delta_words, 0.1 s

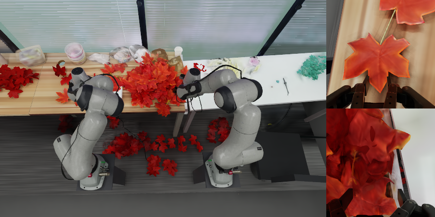R 165 1303 705, -14 99 4, 98 14 -16, 88. L -574 1303 668, -18 98 -4, -20 1 98, 37. Camera 1323, 2 91 41, 100 -2 0

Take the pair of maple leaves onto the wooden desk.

R left 3 down 4 away 4 tipaway 0 close 30 L right 1 down 1 away 7 tipaway 1 cw 1 tipright 1 open 15
